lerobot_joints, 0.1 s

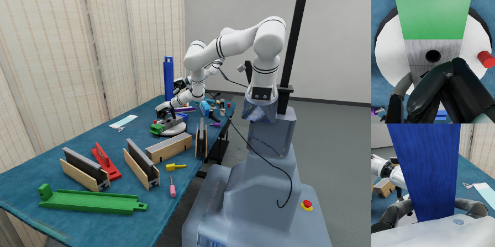R joints 62 -74 -2 -78 -47 42 49, 535 -157 184, 13 94 -31, 98 -17 -9, 60, tips -4 86 133, -14 136 153, -15 87 76, -34 79 72, -51 80 66. L joints -92 -106 -5 -67 -9 50 55, 477 -9 45, -7 -24 -97, 96 -28 0, 64, tips 4 81 136, 19 138 152, 21 87 84, 37 78 73, 54 80 67. Camera 1 906 486, 34 -85 -40, -93 -37 -1
{"right_j1.pos": 62.3, "right_j2.pos": -73.8, "right_j3.pos": -2.0, "right_j4.pos": -78.1, "right_j5.pos": -46.9, "right_j6.pos": 41.5, "right_j7.pos": 49.3, "right_grip.pos": 58, "right_thumb_x.pos": -4.2, "right_thumb_y.pos": 85.9, "right_thumb_z.pos": 132.8, "right_index_x.pos": -13.7, "right_index_y.pos": 136.4, "right_index_z.pos": 153.0, "right_middle_x.pos": -15.4, "right_middle_y.pos": 86.8, "right_middle_z.pos": 76.4, "right_ring_x.pos": -34.2, "right_ring_y.pos": 78.7, "right_ring_z.pos": 72.5, "right_little_x.pos": -51.4, "right_little_y.pos": 80.2, "right_little_z.pos": 66.2, "left_j1.pos": -91.7, "left_j2.pos": -105.8, "left_j3.pos": -5.3, "left_j4.pos": -66.6, "left_j5.pos": -9.3, "left_j6.pos": 49.6, "left_j7.pos": 54.9, "left_grip.pos": 61, "left_thumb_x.pos": 4.5, "left_thumb_y.pos": 81.2, "left_thumb_z.pos": 135.6, "left_index_x.pos": 19.2, "left_index_y.pos": 137.5, "left_index_z.pos": 151.6, "left_middle_x.pos": 21.2, "left_middle_y.pos": 86.7, "left_middle_z.pos": 83.7, "left_ring_x.pos": 37.0, "left_ring_y.pos": 77.7, "left_ring_z.pos": 72.6, "left_little_x.pos": 54.3, "left_little_y.pos": 80.3, "left_little_z.pos": 67.3}

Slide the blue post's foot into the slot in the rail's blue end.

{"right_j1.pos": 62.0, "right_j2.pos": -75.6, "right_j3.pos": -2.2, "right_j4.pos": -79.4, "right_j5.pos": -44.6, "right_j6.pos": 44.4, "right_j7.pos": 47.1, "right_grip.pos": 14, "right_thumb_x.pos": -4.2, "right_thumb_y.pos": 85.9, "right_thumb_z.pos": 132.8, "right_index_x.pos": -13.7, "right_index_y.pos": 136.4, "right_index_z.pos": 153.0, "right_middle_x.pos": -15.4, "right_middle_y.pos": 86.8, "right_middle_z.pos": 76.4, "right_ring_x.pos": -34.2, "right_ring_y.pos": 78.7, "right_ring_z.pos": 72.5, "right_little_x.pos": -51.4, "right_little_y.pos": 80.2, "right_little_z.pos": 66.2, "left_j1.pos": -91.7, "left_j2.pos": -105.8, "left_j3.pos": -5.3, "left_j4.pos": -66.6, "left_j5.pos": -9.3, "left_j6.pos": 49.6, "left_j7.pos": 54.9, "left_grip.pos": 18, "left_thumb_x.pos": 4.6, "left_thumb_y.pos": 80.5, "left_thumb_z.pos": 136.1, "left_index_x.pos": 19.3, "left_index_y.pos": 136.9, "left_index_z.pos": 151.6, "left_middle_x.pos": 21.2, "left_middle_y.pos": 86.7, "left_middle_z.pos": 83.7, "left_ring_x.pos": 37.0, "left_ring_y.pos": 77.7, "left_ring_z.pos": 72.5, "left_little_x.pos": 54.3, "left_little_y.pos": 80.3, "left_little_z.pos": 67.3}
